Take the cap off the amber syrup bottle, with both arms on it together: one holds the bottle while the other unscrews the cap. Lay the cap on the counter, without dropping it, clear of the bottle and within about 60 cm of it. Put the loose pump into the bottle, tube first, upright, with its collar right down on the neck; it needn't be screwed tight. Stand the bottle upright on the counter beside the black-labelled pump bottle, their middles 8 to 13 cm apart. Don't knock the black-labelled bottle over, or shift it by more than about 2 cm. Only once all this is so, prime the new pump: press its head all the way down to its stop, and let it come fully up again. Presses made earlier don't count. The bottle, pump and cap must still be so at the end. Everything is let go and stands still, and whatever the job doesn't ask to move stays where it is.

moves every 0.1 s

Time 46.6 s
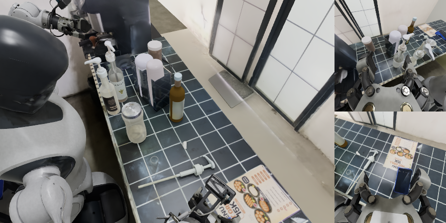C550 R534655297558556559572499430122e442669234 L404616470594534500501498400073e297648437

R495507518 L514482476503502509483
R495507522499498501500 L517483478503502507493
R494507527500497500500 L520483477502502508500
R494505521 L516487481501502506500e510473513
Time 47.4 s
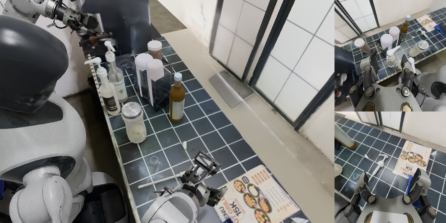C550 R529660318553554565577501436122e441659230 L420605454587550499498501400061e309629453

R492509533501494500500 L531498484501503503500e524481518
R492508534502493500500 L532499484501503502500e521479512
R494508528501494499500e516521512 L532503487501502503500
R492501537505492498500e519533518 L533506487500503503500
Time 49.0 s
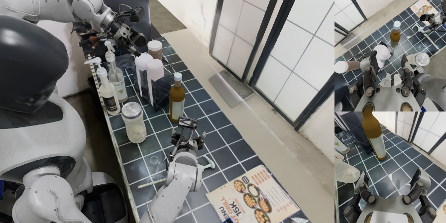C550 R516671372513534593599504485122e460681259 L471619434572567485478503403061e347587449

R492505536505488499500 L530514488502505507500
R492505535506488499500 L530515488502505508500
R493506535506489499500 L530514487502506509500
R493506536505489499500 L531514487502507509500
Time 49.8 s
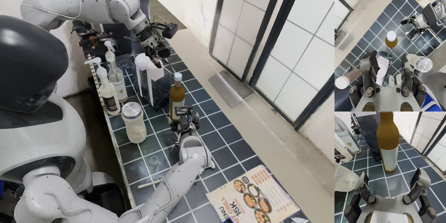C550 R510676396486521597599501514122e467685281 L492627426553582479462501407061e380582439

R497502516502495500500 L515504493501503504500
R497502514502496500500 L513504494501504503500
R497500512502497499500 L510503495501503503500
R498501509501497500500 L508502496501502503500
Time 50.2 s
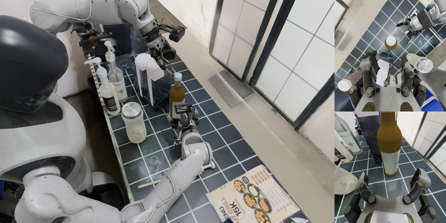C550 R509677401481519596598500519122e468685286 L496628424548585479458501409061e387584437

R498501507 L507501496
R499500506501499500500 L506501497500501501500
R498500506501498499500e504493500 L505501497500502501500
R498501506e505492499 L505502496501502502500
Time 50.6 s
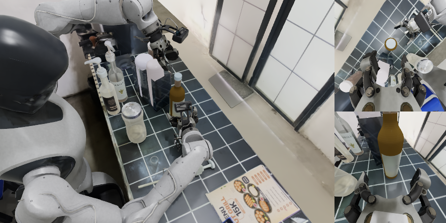C550 R508677404479518596598500522122e469684288 L499629423546586478457501410061e391585435

R499502504500498499500 L505502496
R500501503 L505501496500502501500
R500501503 L502501498
R499500502
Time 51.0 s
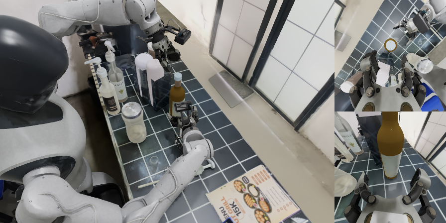C550 R509677404478518596597499523122e469682289 L500629422545587478455500411061e394586434

hold
hold
R498501505 L503504498
R497502509 L505508497
R495504518 L508515495
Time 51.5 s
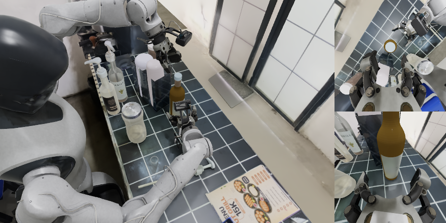C550 R508678407478518596597499523122e469683290 L501631421545586477455500411061e395587434

R495506525 L511520495
R493505527 L510522495
R494504524e503494513 L508518497
R495503520e504492509 L506514498
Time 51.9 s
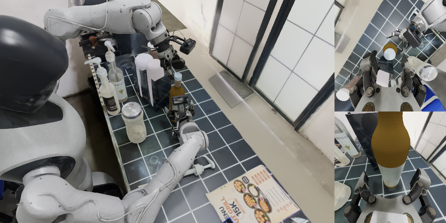C550 R506680417477517596597499523122e469682297 L505638419545586477454500411061e398588433

R498503510 L503509500
R498501508 L502506501
R499501509 L502505501
R497502510 L502506501
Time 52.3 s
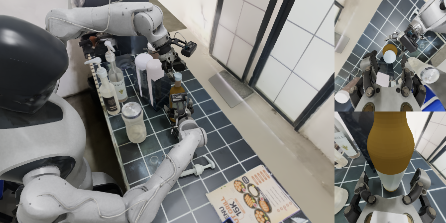C550 R505681420477518596597499523122e470681299 L506640418545586477454500411061e399589433

R498501509 L502505501
R499501507e504493501 L502505501
R499501506e505492499 L501504501
R500502504499500500484 L501503501
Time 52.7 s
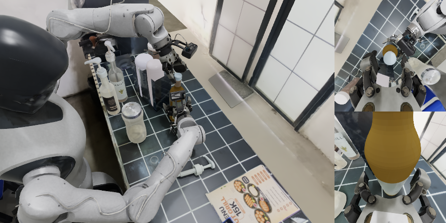C550 R504681423477517596597499524119e471679300 L507641418545586477454500411061e400589433

R501501504500501500484 L501502501
R500500505500501500489 L501502501
R498501503 L500502502
L500501502
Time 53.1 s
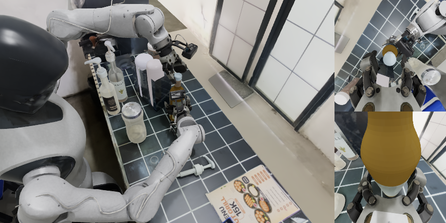C550 R504681424478517596597499523106e471679301 L507642418545587477454500411061e400589433

R500501500500500500460 L500501502501499500460
R500501500500500500460 L500501501501499500460
R500501500500500500460e503494498 L500500500500500500460
R499500500500499500460e503494498 L500499500500500500467
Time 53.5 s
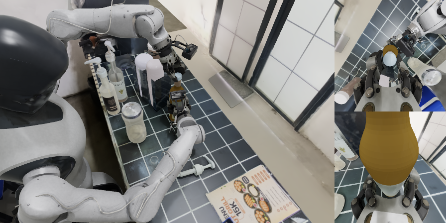C550 R504681424478517596597499522080e471678301 L507642418544587478455500411034e400589433

R499501500499499500460 L500500500500500500467
R499501500500500500460 L501499500500500500467
hold
hold
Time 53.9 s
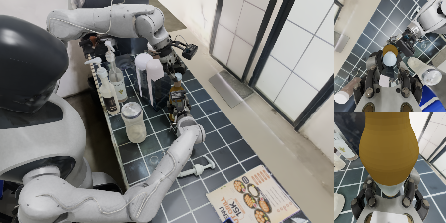C550 R504681424478517596597499522080e471678300 L507642418544587478455500411034e400589433

hold
L501499501500497500490
R500500501500502500490 L501499501500494500490
R500500501500504500490 L500500501500489500490
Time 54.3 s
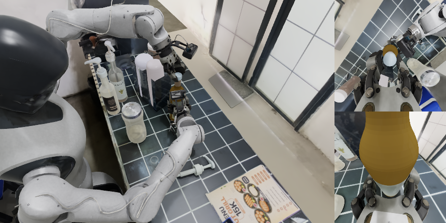C550 R505681425480517596598500520080e471678300 L507642419545587481461500408034e400589432

R500500500500505500490 L500500500500486500490
R500500499500506500490 L500500500501484500490
R500500499500506500490 L500500500501483500490
R500500499500506500490 L499500500500483500490
